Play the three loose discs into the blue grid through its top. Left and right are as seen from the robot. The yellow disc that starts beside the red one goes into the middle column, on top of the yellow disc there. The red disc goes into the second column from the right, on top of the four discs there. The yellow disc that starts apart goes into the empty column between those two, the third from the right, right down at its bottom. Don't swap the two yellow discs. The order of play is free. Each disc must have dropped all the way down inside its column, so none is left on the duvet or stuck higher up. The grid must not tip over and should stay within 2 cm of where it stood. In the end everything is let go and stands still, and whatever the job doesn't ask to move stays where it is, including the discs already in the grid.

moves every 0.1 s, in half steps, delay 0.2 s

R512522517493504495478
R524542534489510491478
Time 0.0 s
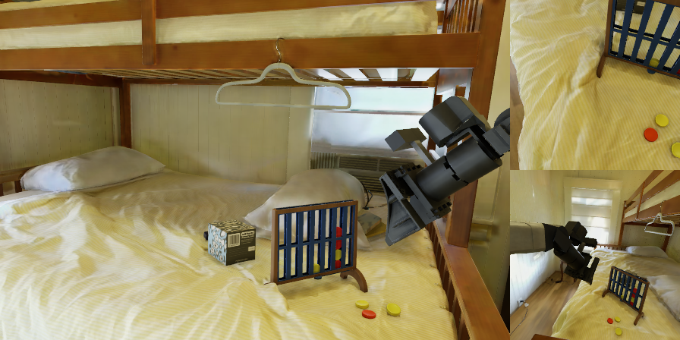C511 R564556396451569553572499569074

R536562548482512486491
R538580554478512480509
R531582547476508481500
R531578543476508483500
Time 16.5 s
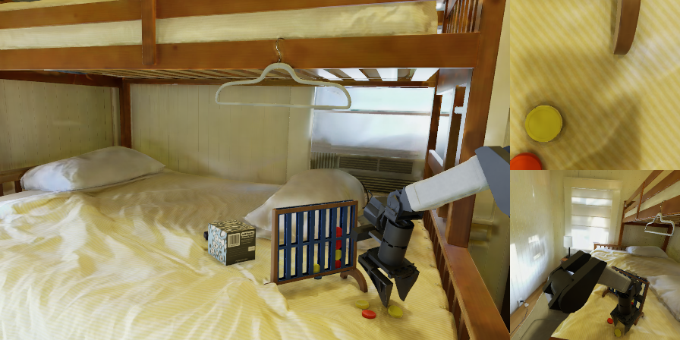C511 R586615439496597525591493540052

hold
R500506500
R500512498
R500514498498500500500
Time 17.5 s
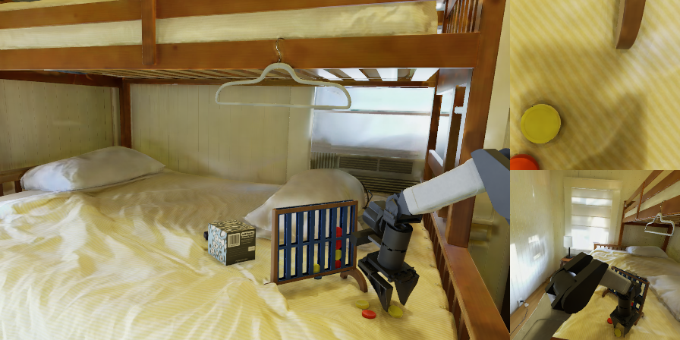C511 R587617438497597522591493541052

R500516498
R500518496498500498500
R502518496
R502518496
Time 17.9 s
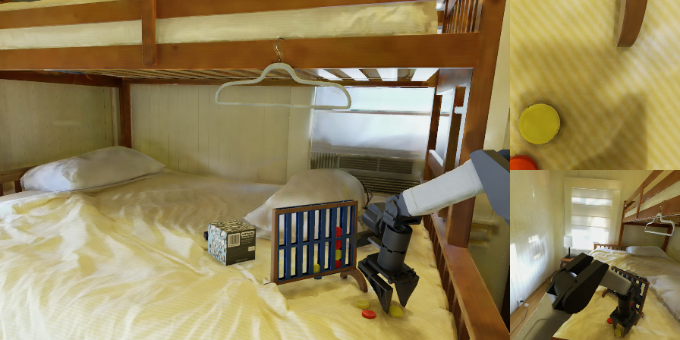C511 R587618438498598521591493541052

R500514498
R500514498500500500500
R500518496
R502520496498500498500
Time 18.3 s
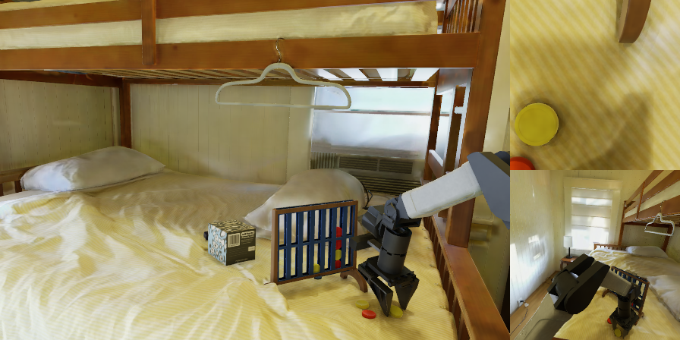C511 R587620438498598520591493541052

R501522494
R500500500500500500500
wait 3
R500500500500500500470
R500500500500500500470
R500502500500500500484
R500502500500500500495
R500502500500500500495
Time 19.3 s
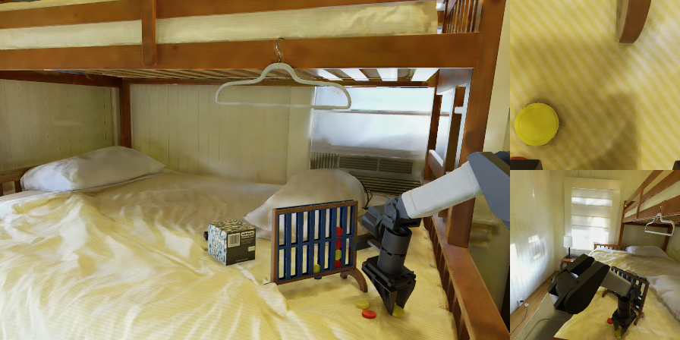C511 R587620438498598520591493541028

R500500500500500500495
R500500500500500500505
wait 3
R498476498504500502500
R495452494508500503500
R487424495521500510500
R482396498536500516500
R473372509551500523500
R457362531562500529500
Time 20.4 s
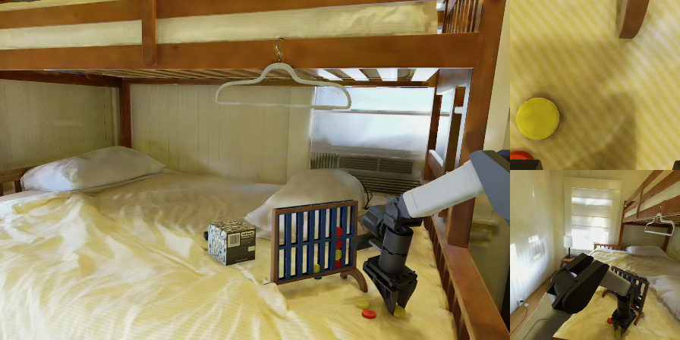C511 R588618436498598521591493541028

R444368542566500531500
R442378543564500531500
R444386538562500531500
R446384536562500531500
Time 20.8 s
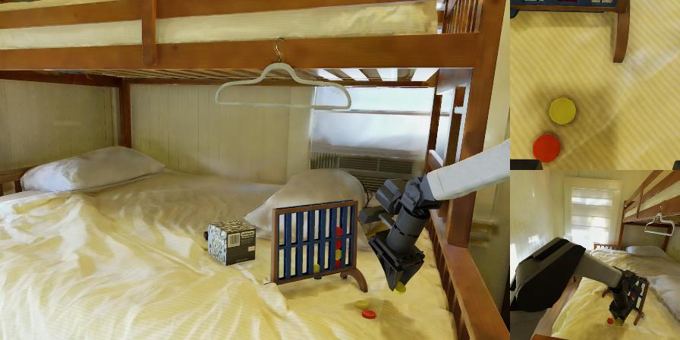C511 R584601437488590542592493539028

R446378538564500531500
R444372540564500531500
R444368542566500531500
R448368542566502531500
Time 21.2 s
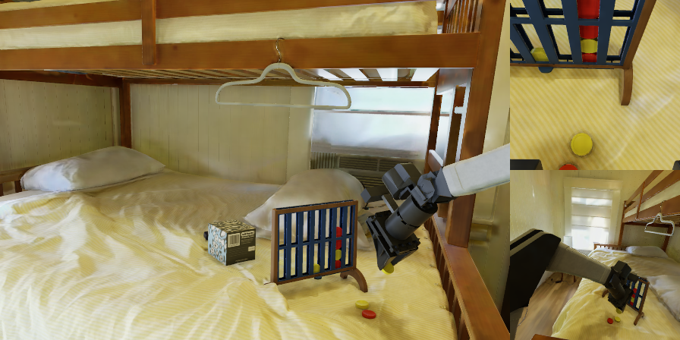C511 R577590440477575562592495540028

R452370541566504531500
R454368543566504531500
R456374541562504531500
R462376538558504530500
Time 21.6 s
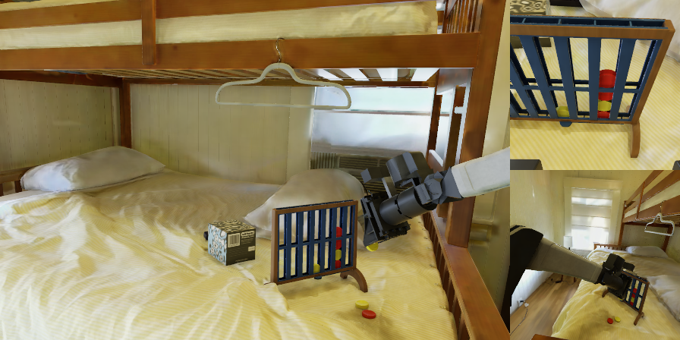C511 R569577445468555577591496541028

R468386534553506528500
R473400531547506525500
R479422525538504520500
R486444518530504517500
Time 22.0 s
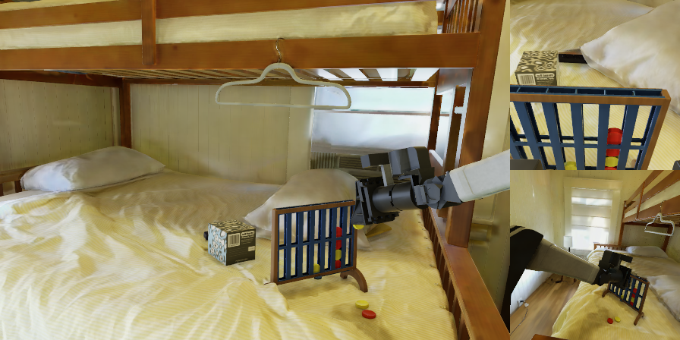C511 R563566452463532587592497540028

R489464513523504511500
R493480509517504508500
R493488507515504506500
R491488507513504507500
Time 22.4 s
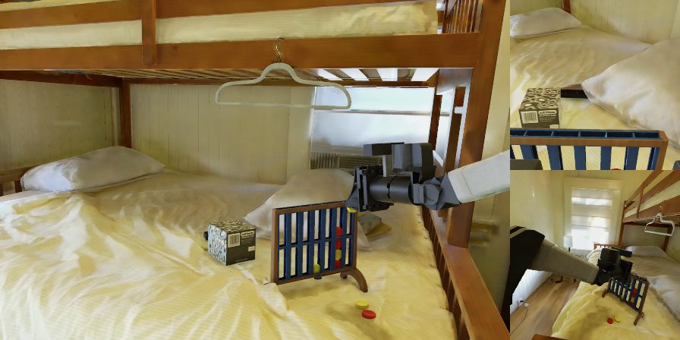C511 R560557455462517591592498539028

R492488503513504505500
R494488503511504505500
R496484502511504505500
R498486500511502505500
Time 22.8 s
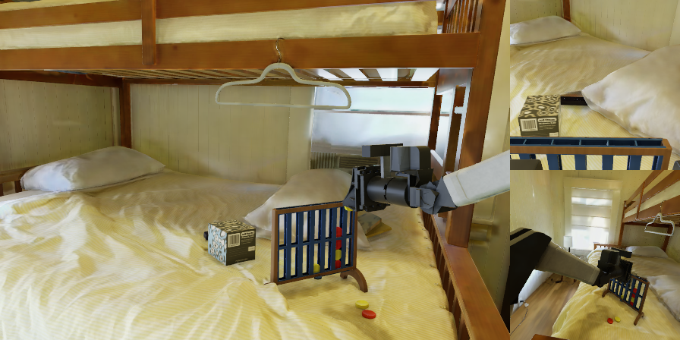C511 R559557457462514591592498539028

R500488498508502503500
R500488498508502503500
R500490496506502503500
R500492496506502503500
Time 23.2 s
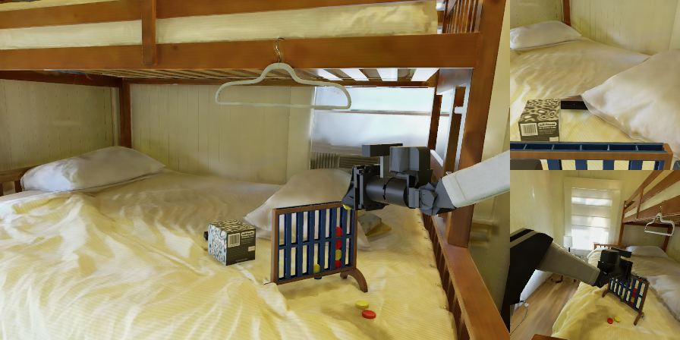C511 R559556457461512592592499539028

R502496496
R502498496
R502496498
R502494498
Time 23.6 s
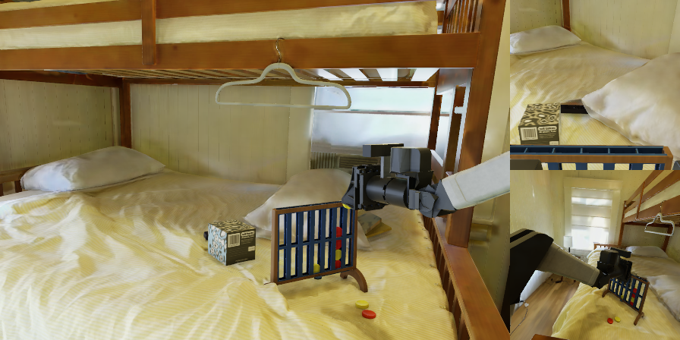C511 R558556457462510592592499539028

R502494498
R502496498
R500496498
R500494498
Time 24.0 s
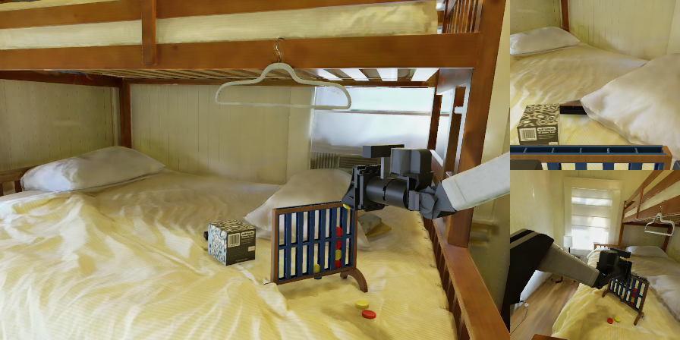C511 R558556457462509592592499538028

R500496498
R500496498
R500496498
R502496498
R502496498
R502496500
R502496500
R500496500
R502496500
R502496500
R500496500
R500496500
R493496513
R487494528
R477492547
R467496564502500500500
R466518570
R469542566491498495500
R479548549489498493500
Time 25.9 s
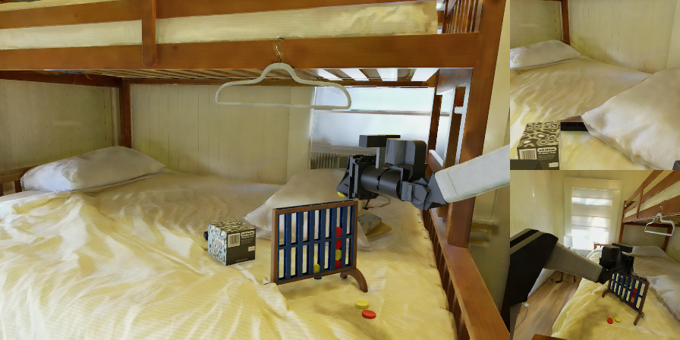C511 R555549463462503592593500538028

R481544542489498493500
R480540540491498495500
R482536536491498495500
R485544532491498495500
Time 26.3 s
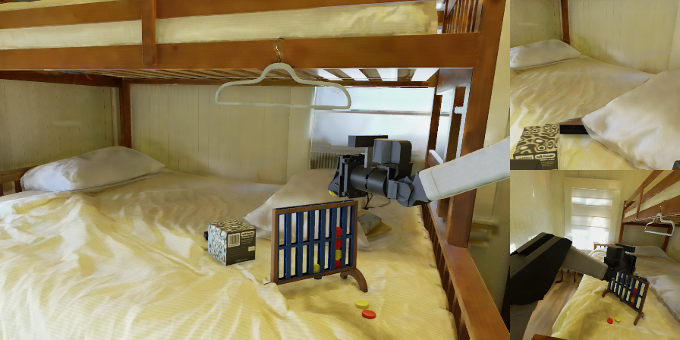C511 R552550469462503592593500538028

R487552528489498493500
R489554525491498495500
R492554521491498495500
R494554517491498495500
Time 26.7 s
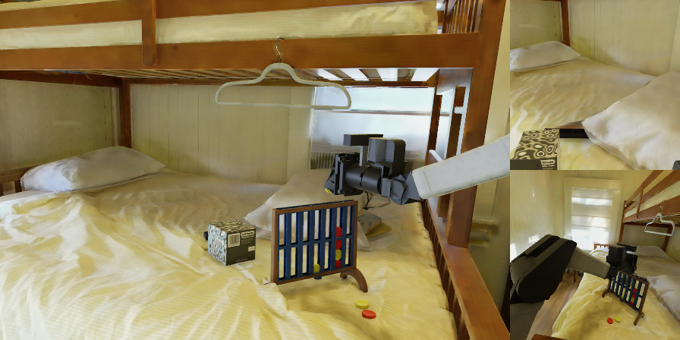C511 R550550471462503592593500538028

R496552515491498495500
R496554515491498495500
R496560515491498495500
R496564515491498495500
R496566515493498495500
R496564515494498497500
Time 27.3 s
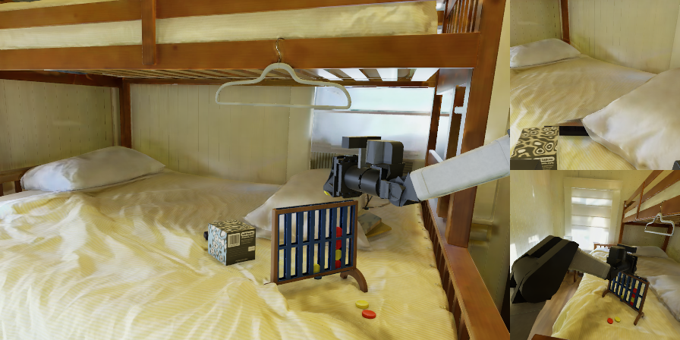C511 R550552472462504592592500538028

R497560512494498497500
R497554512494498497500
R497552512494498497500
R497550512494498497500
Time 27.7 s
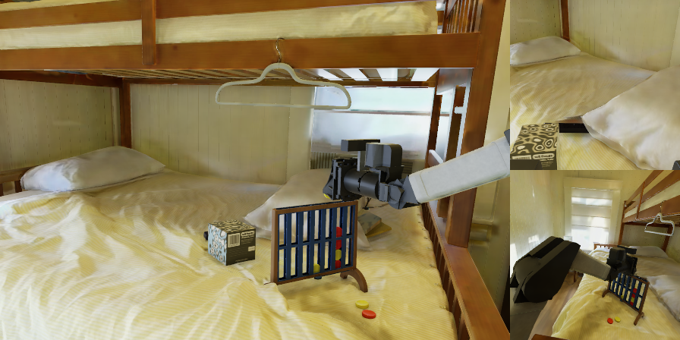C511 R550554472462505592592499538028

R497550512494498497500
R497546510494498497500
R499530508
R500520502
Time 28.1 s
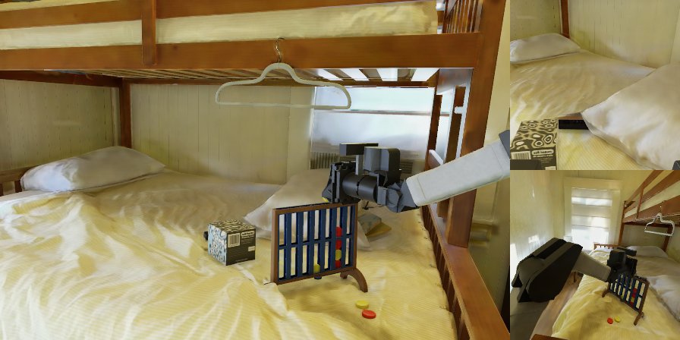C511 R549557473462506592592499538028

R500520502
R500508500
hold
R500496496
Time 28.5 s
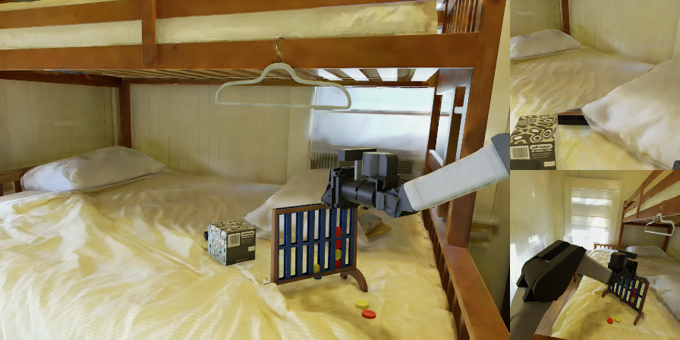C511 R549560474462507592592499539028

R500498498
R500496498
R500494498
R500494498
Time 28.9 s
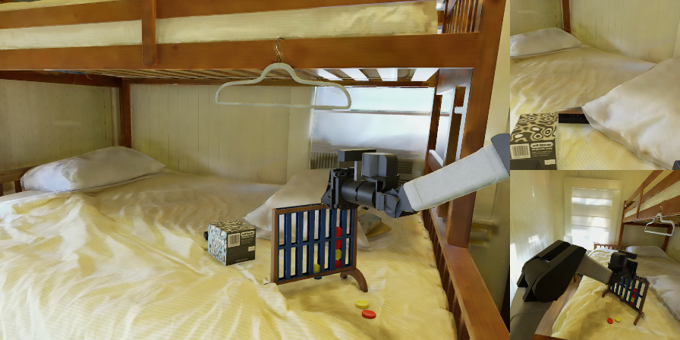C511 R549561474461508592592499539028

R500494498
R500492498
R500490498
R500490498
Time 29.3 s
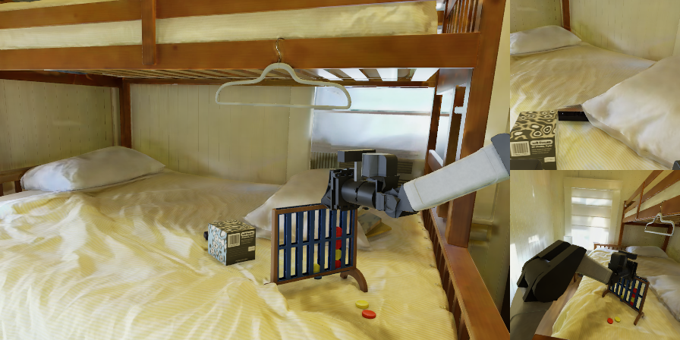C511 R549561474461509592592499539028

R500490498
R500490498
R500492498
R500492498
R500492500502500502519
R500492500502500500519
R500492500502500500513
R500492500
R500492500
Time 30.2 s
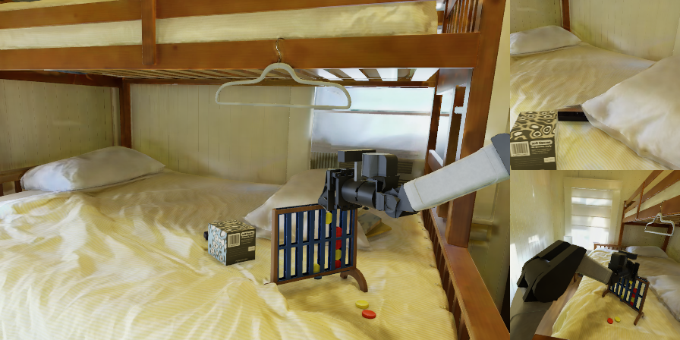C511 R549561474462509592592499539048

R500492500
R500492500
R502494500
R502494500
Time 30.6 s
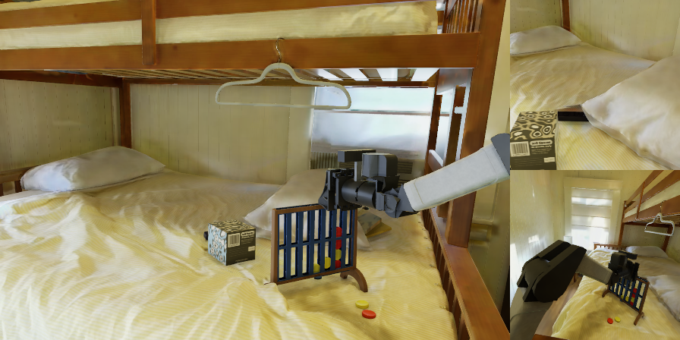C511 R549561474462509592592499539047

R500494500
R500494500
R500494500
R500494500
R500494500
R500494500
R502494500
R500496500
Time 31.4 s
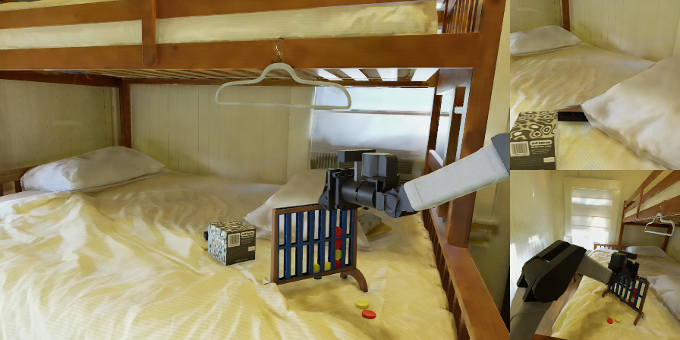C511 R549561474462509592592499539047

hold
hold
hold
R502488502
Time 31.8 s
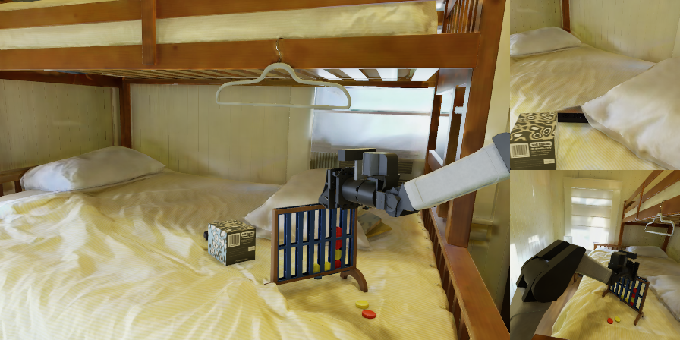C511 R549560474461508592592499539047

R500474502
R502460496
R501444492
R511440475
R518444460
R527462439
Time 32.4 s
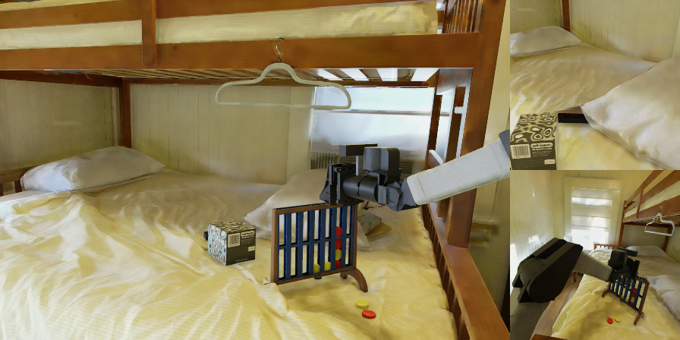C511 R550556473462509592592499539047

R534492424
R520520445494502497500
R510536459488490483500
R506546463487480471500
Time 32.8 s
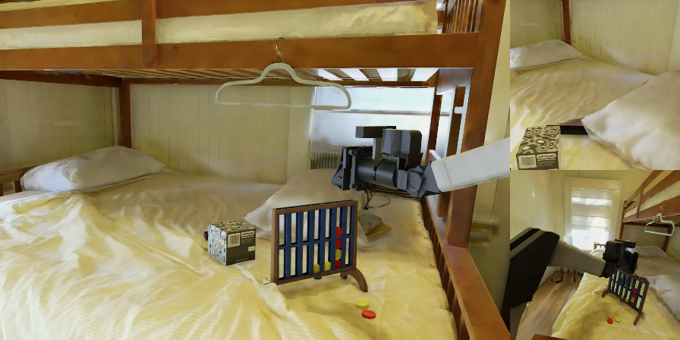C511 R555545463461504592592499539047

R511560456481472460500
R511568453481466456500
R513576456479464454500
R516588460476464450500
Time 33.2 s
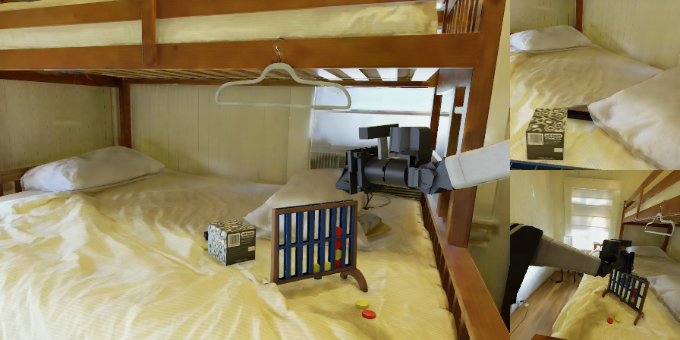C511 R556546457455512588588490546047

R514598460474462449500
R510598461476460450500
R508586463479460452500
R509576469481460454500
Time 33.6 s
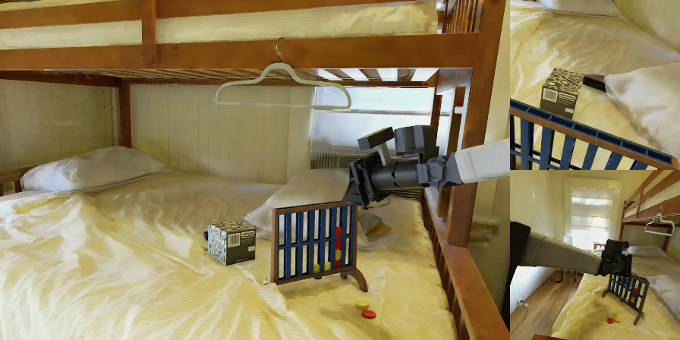C511 R559555452446529579576476561047

R507572473481460454500
R508576477481460454500
R508592479479462452500
R510612477474462451500
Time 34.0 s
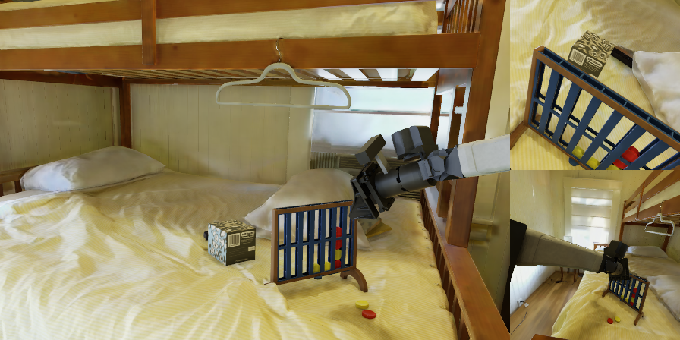C511 R560560447440546566557466575047

R513620474472462449500
R513614474472462449500
R513606474474462449500
R511600475474462451500
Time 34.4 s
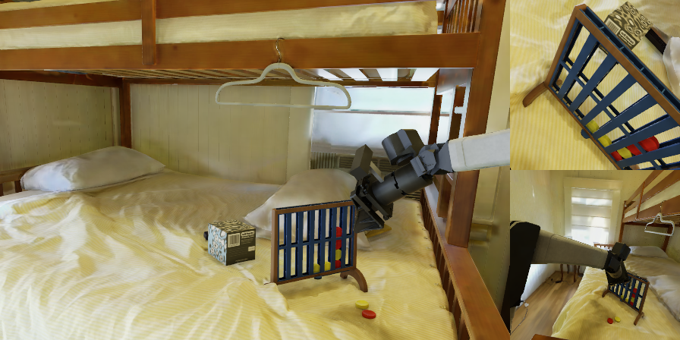C511 R561569444442562553534460585047

R513602474474462451500
R513604472474464451500
R513604470474462449500
R513604470476462446500
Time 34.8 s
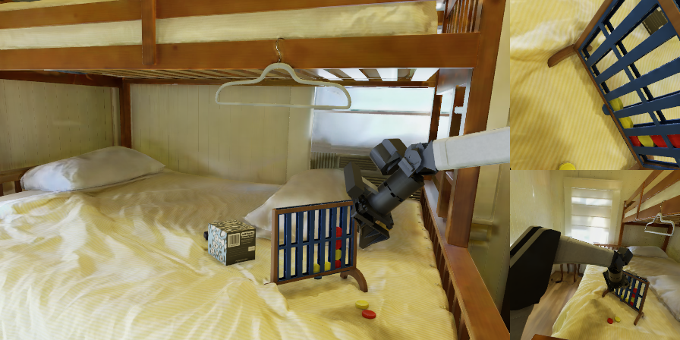C511 R563578443449577538511462592047

R517600476478464446500
R522598477480464444500
R520580482483476458500
R520574484483478460500
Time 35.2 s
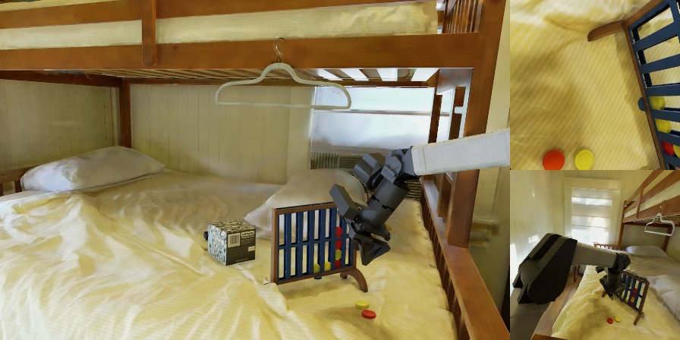C511 R563587439461589523486470594047

R519568486486478461500
R513560492489482469500
R511564491487484469500
R513562491487484471500
